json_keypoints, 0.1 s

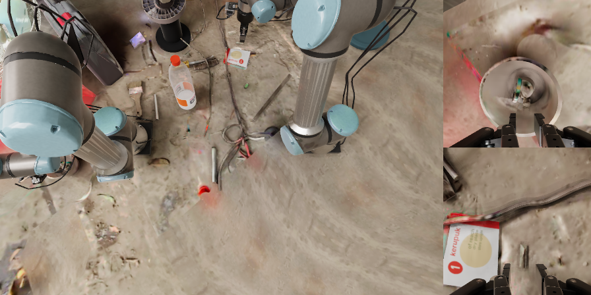R 496 -92 53, 0 0 -100, 99 -13 0, 35. L -123 725 54, 19 19 -96, -95 -21 -23, 26. Camera -304 29 991, 26 -1 -97, -1 -100 1
{"right": {"points": [496.9, -91.8, 172.9, 469.0, -88.1, 53.0, 523.8, -95.5, 52.7]}, "left": {"points": [-145.7, 702.1, 169.2, -145.1, 720.1, 48.3, -101.1, 729.9, 58.8]}}

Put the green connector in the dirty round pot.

{"right": {"points": [496.8, -91.8, 172.6, 468.8, -88.2, 52.7, 523.8, -95.6, 52.4]}, "left": {"points": [-142.9, 692.9, 273.0, -144.0, 702.2, 151.1, -98.3, 707.1, 160.1]}}
